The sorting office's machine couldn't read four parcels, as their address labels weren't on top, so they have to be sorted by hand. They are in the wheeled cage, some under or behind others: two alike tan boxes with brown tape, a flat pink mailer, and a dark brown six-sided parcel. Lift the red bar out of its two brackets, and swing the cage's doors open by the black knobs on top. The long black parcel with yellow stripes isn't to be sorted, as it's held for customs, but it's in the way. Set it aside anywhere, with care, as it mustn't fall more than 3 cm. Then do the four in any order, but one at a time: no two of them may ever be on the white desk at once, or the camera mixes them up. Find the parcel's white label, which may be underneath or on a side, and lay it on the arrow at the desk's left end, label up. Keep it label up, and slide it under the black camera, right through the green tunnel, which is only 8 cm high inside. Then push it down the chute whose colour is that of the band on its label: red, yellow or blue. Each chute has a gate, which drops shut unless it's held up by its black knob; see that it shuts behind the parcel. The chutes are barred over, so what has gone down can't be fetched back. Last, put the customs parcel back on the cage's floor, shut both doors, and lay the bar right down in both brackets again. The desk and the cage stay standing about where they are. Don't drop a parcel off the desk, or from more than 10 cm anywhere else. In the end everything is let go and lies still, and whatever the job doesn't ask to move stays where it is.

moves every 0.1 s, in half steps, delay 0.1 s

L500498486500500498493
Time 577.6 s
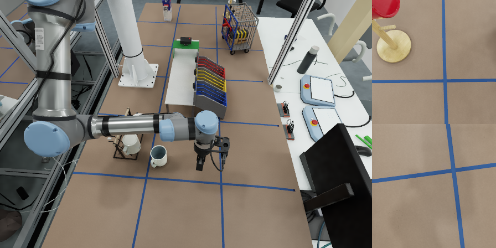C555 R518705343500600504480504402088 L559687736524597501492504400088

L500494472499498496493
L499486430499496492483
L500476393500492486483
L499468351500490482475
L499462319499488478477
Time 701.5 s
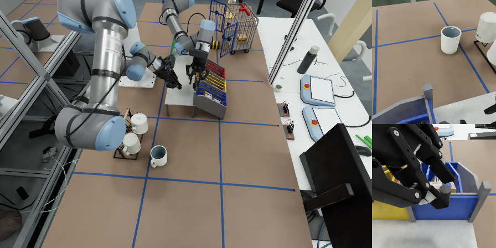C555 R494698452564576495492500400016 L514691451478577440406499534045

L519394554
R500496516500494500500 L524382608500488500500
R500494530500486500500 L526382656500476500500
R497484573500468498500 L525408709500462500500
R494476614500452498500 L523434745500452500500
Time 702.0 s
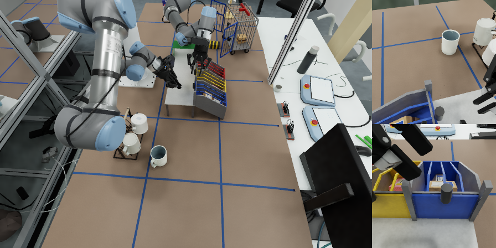C555 R493697454564576497495500400016 L517677464481577439404499528045

R490468657499434496500 L522454769500444498500
R488460687501420496500 L520466784500440498500
R486460707501404496510 L521472790500438500500
R488460719501392494510 L519476792500436500500
R500472706499376496540 L519476792500436500500
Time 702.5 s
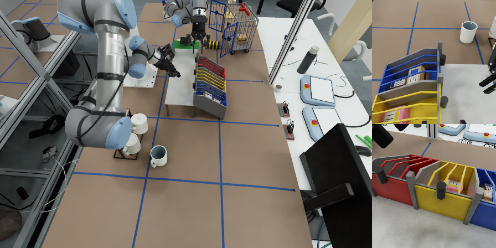C555 R491692480561576523534501406016 L521672505501577436400500499045

R512484688499364496540 L519476792500436500500
R519494667500358498540 L519476792498436500500
R525502650500354498540 L519476792498436500500
R526502624500368498540 L527486789498432498500
R525502604500382498527 L533494788498428496500
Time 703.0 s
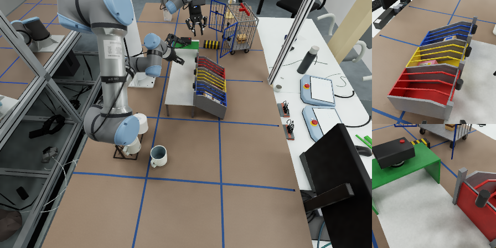C555 R493692507531577556587501451064 L524670549521577440406500466045

R522500576500408498517 L555520773495416491509
R517500556500430498515 L576544761492408487509
R515498536500456498500 L600576733489398479524
R511498523500474500500 L619602709489390475524
R507498511500486500500 L635624688486386472528
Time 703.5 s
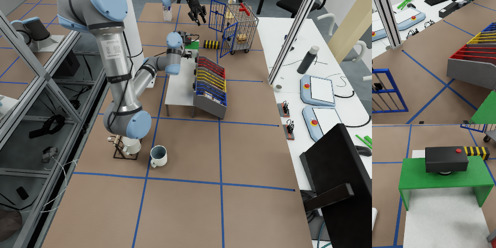C555 R495693516507577564599500489081 L535676588552573455432503427054

R507498505500494500500 L645640675486382470526
R506500503 L648648665486382468515
R506500501 L652652660487382465511
R504500501 L653644642490396467500
L657634623490410469500
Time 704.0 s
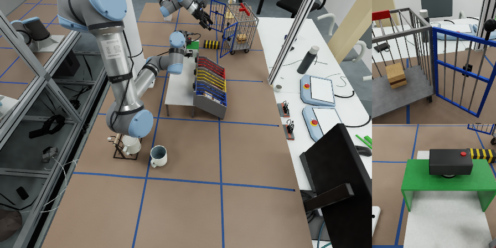C555 R495692517505577564600500492081 L558699613579561493488504401080

L663616594493436475500
L670600571495456478500
L678586552498474482500
L682578539500486486500
L669568529500492488500
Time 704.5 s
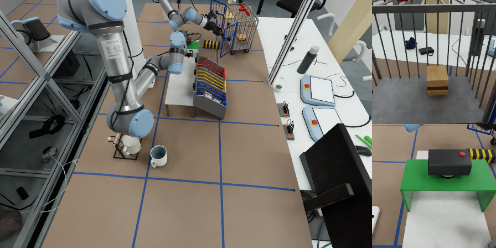C555 R496692517505577564600500492081 L583716625585551514516500401080

L656558522501496492500
L621544517501498494500
L594532512
L562518508
L537510505
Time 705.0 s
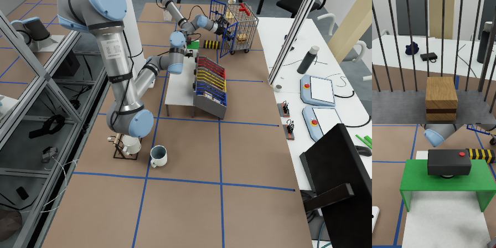C555 R496692517505577564600500492081 L603724628586548516518501402080

L520502501
L510500501
L504498499
hold
hold
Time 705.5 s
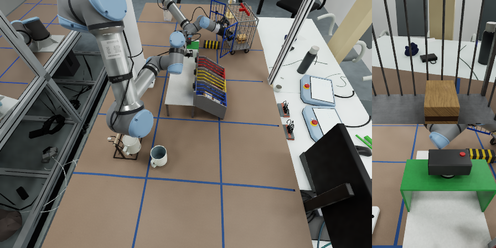C555 R496692517505577564600500492081 L605725629587547516518501402080

hold
hold
hold
hold
hold
hold
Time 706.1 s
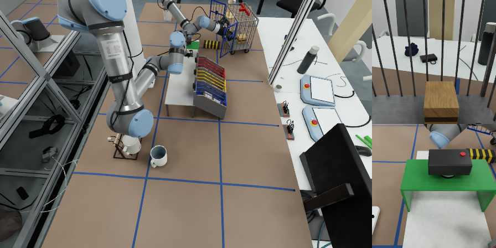C555 R495692517505577564600500492081 L605724629587547516518500402080

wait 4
L512504502
L523508505
L547518508
L568524511
L580528514
L587530515
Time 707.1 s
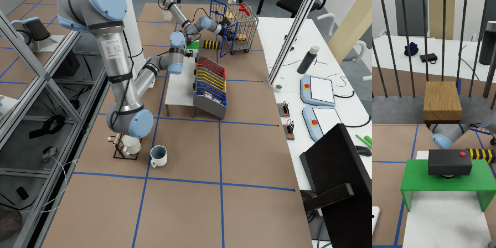C555 R495692517505577564600500492081 L610727630587547516518501402080

L574526513
L562520510
L543512507500500498460
L527506505500500498460
L514500502500500500460
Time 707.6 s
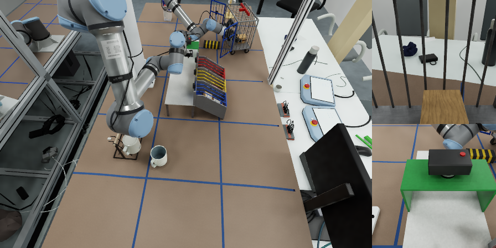C555 R495692517505577564600500492081 L620731631587547516518501402080

L508498501
L504496501500500500460
L502496502500500500460
L496484501500500500460
L488472498500500500460
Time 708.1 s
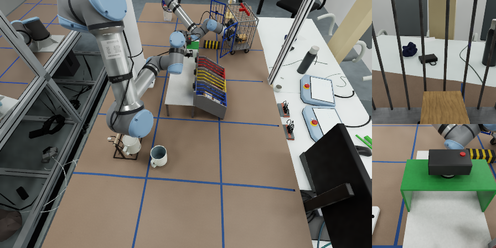C555 R495692517505577564600500492081 L620731632587547516518501402055

L455466494
L424464492
L375462486498500500490
L334460479496498502490
L312436480489492507490
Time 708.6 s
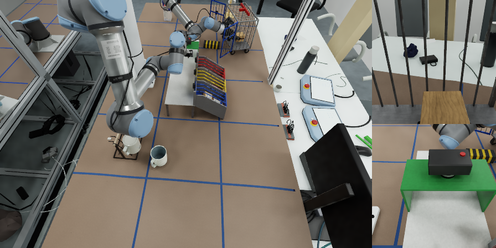C555 R495692517505577564600500492081 L610726630587547516518500402055

L302414481484488514490
L300392481476482521490
L300380481471476526490
L296386468458466538490
L290398454446456549490
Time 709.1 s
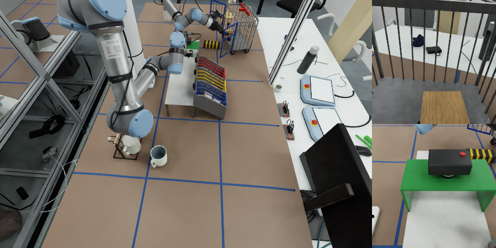C555 R495692517505577564600500492081 L581712627580557517527492404055

L288422436431444563490
L284440421421434573490
L283454411414426582490
L286460402408422584490
L285464394406420587490
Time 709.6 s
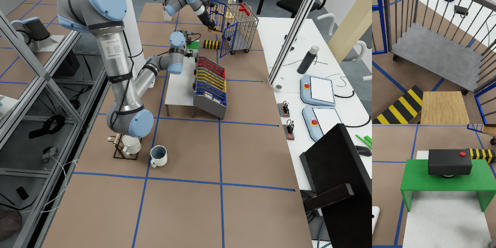C555 R495692517505577564600500492081 L550702616550586509561473426055

L287464392404420589490
L293464391406422589490
L297464395408424586490
L321474408419432577490
L341482422430442567490
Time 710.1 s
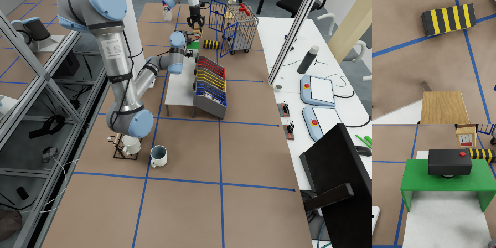C555 R495692517505577564600500492081 L519698599510596474594482471055

L384510444450458551490
L417538464466472537490
L449550480481484523490
L471554492489492511490
L483542496495496507490
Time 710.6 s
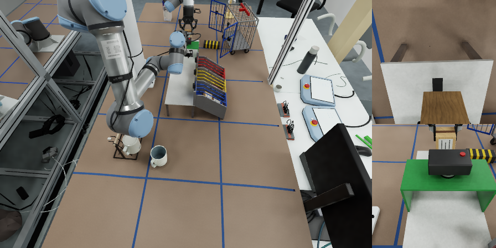C555 R495692517505577564600500492081 L505701592497589454600499491055

L492528499
L496518501
L496510501
L496506502
L496504501
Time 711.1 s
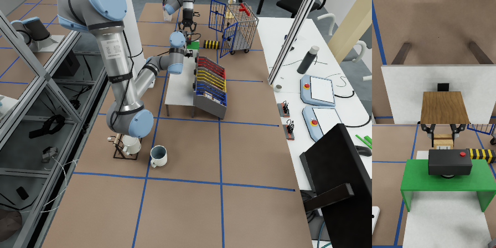C555 R495692517505577564600500492081 L505704592496588453600500492055

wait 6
L502504500
L502510498
L500514498
L500518498
L500514498502500500525
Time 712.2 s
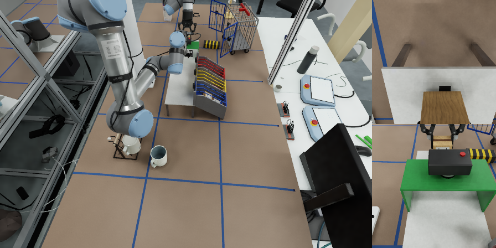C555 R495692517505577564600500492081 L504706592496588453600500492055

L500510498502500500525
L502506498502500500525
L502502498500500500525
L502486498500504500522
L500472498500506500507
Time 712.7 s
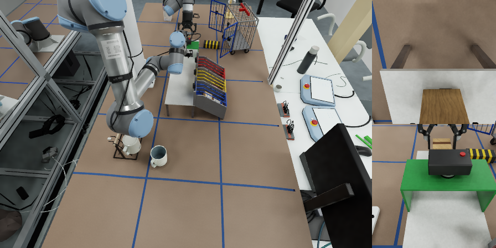C555 R495692517505577564600500492081 L504707592496589454600500492080

L500444500500526500500
L498418498500546498500
L498424498502580498500
L496436499501606496500
L496454499501624496500
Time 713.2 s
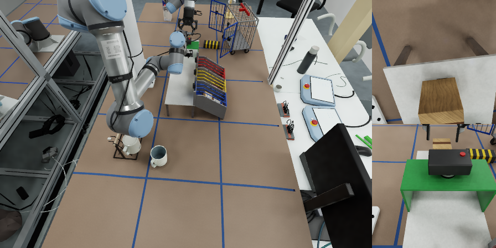C555 R495692517505577564600500492081 L504699592486589457595500469080

L496464499501632496500
L498472498502634498500
L498474498502638498500
L498476498502648498500
L496474501502658498500
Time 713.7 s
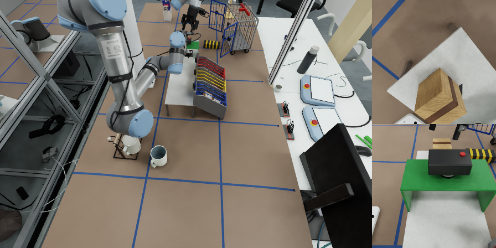C555 R495692517505577564600500492081 L504696591467591474560499420080

L496476499502674498500
L496478499502688498500
L493482495500704498500
L493486491500716498500
L493488489498724498500
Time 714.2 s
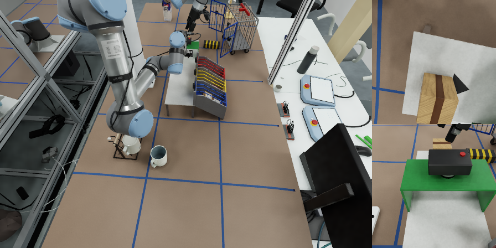C555 R495692517505577564600500492081 L504694591461592500497499400080

L494490485498732498500
L496492482498730498500
L499494480500724498500
L501494480500696498500
L503494479500664498500
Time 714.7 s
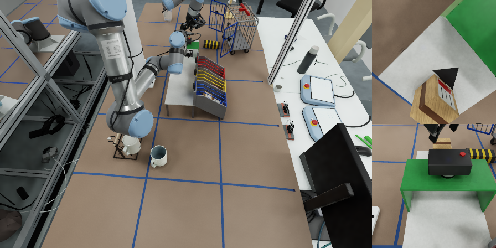C555 R495692517505577564600500492081 L503694589482593532413499451080

L504496481500622498500
L502496486500590498500
L503498490498558500500
L501498494498536500500
L500500498500518500500
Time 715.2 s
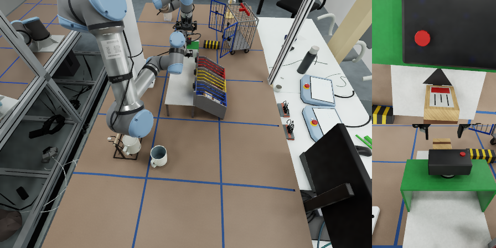C555 R495692517505577564600500492081 L504694587501593536400500504080

L500500500500508500500
hold
hold
hold
hold
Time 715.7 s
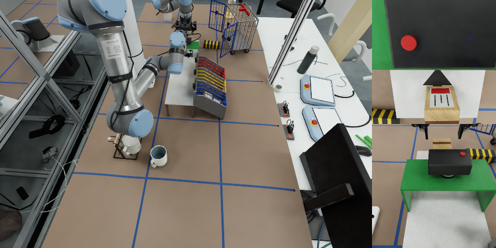C555 R495692517505577564600500492081 L504694587502593536400500508080

L501516508
L500530514
L502556528
L503576538500496500500
L503578538
L503572536
L501552526500498500460
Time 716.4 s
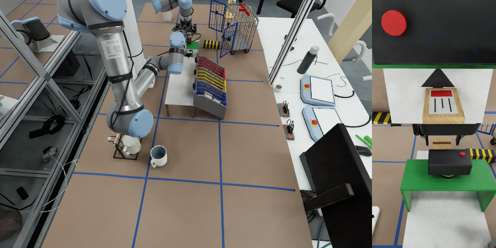C555 R495692517505577564600500492081 L504703591502593536400500507080

L500532516500498500460
L499518508500498500460
L501508504
L500504502500498500460
L500502500500500500460
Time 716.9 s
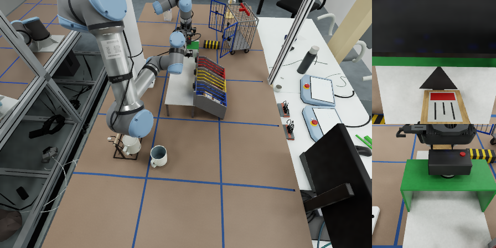C555 R495692517505577564600500492081 L504706593502593536400500506055

L500488500500500500460
L500474502500500500460
L500452500484500502490
L502432498466500502490
L501444496438500504490
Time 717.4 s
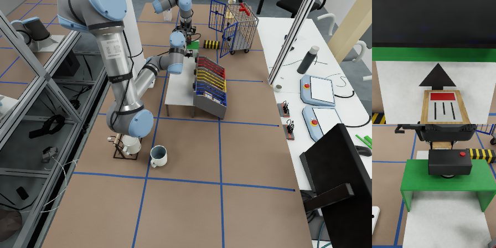C555 R495692517505577564600500492081 L504703593502594533400500506055

L501460494416500507490
L499476494404500506490
L497484492398500507490
L495488495400502507490
L496488497402502506490
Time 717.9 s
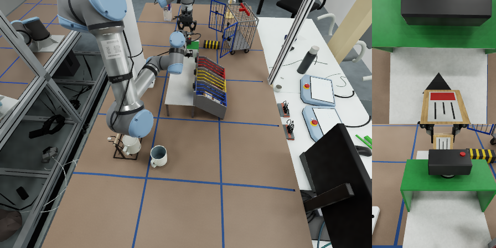C555 R495692517505577564600500492081 L504699591499599488400500506055

L496490499404502506490
L496492502404502508490
L495494505402502508490
L495494507400502509490
L493494509398502509490
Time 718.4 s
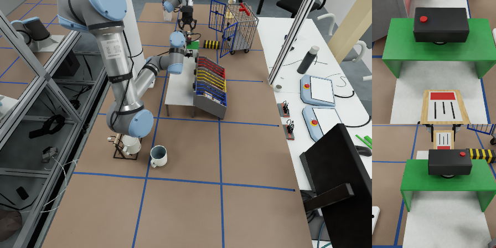C555 R495692517505577564600500492081 L504698589496584446400500507055

L493494511394502507490
L493500511396502509490
L492506513400502509490
L491526511416502507490
L491546511434502506490
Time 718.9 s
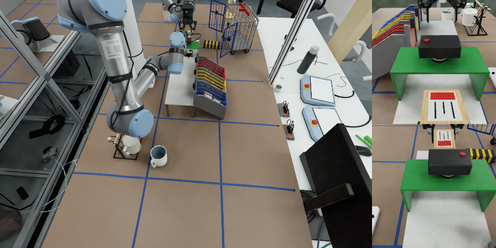C555 R495692517505577564600500492081 L505699589494553415400501507055

L493552511456502506490
L495552509474502503490
L497538504488502502490
L498526502
L500514500
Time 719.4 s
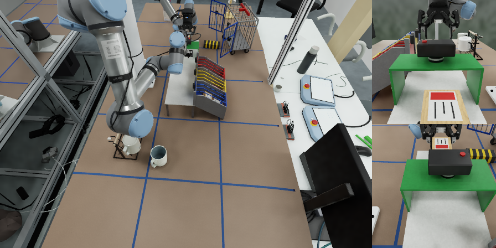C555 R495692517505577564600500492081 L503706591493536407400500508055

L502508500
L502504500
hold
hold
hold
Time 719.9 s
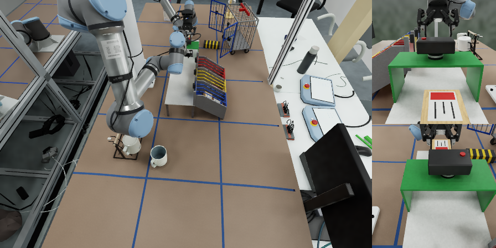C555 R495692517505577564600500492081 L504707591492536407400500508055

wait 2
L500506500
L500512500498500502490
L500518500
L500522500
L500518500498500500525
L500512500498500500525
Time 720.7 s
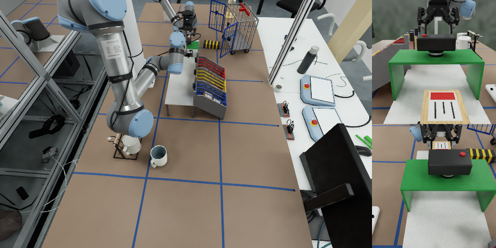C555 R496692517505577564600500492081 L504709591492535407400500509055

L498506500498500500525
L498504500500500500525
L500504512504498499523
L501506524508498499507
L504510548514498498500
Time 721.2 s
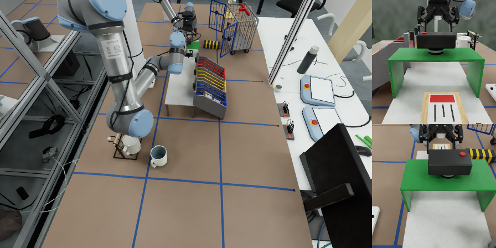C555 R496692517505577564600500492081 L504710591492536407400500508080

L505512568520500497500
L507510568520500497500
L506508562518500498500
L504506544512500498460
L502502528508500499460
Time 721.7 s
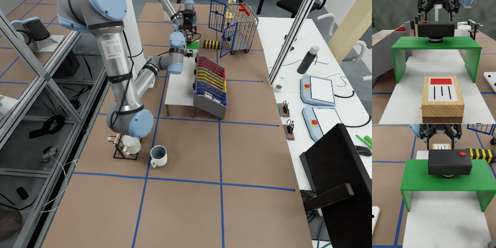C555 R496692517505577564600500492081 L504712600493544410400500508080

L502500516504500499460
L501500508
L501498506500500500460
L501498504500500500463
L500498502500500500476
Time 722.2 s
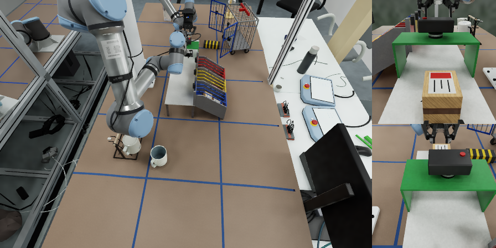C555 R496692517505577564600500492081 L504712602493545411400500508040

L500500502500500500476
L500500500500500500486
hold
hold
hold
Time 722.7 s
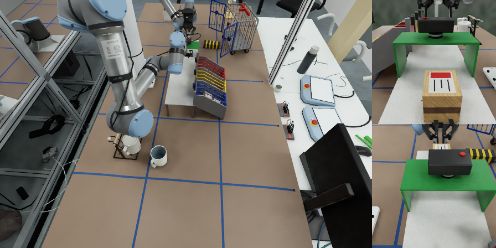C555 R496692517505577564600500492081 L505712602493545411400500508016

L498502488502500500500
L499502478504500499500
L497504462506500499500
L495504448508500499500
L495504426
L492502408
L490502390
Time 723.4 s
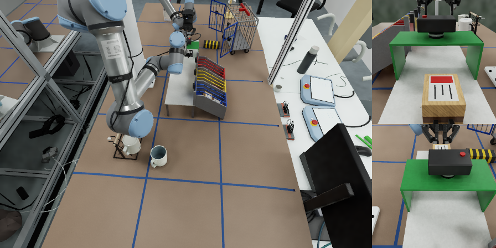C555 R496692517505577564600500492081 L504712595493548413400500508016

L487500381
L486500373
L485500371
L485500369
L485500369
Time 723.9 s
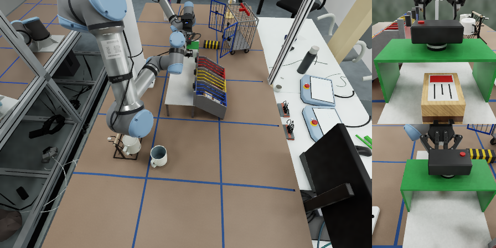C555 R496692517505577564600500492081 L502712577493549413400500508016

L486500377
L487500383
L490500403
L492500418
L493502444
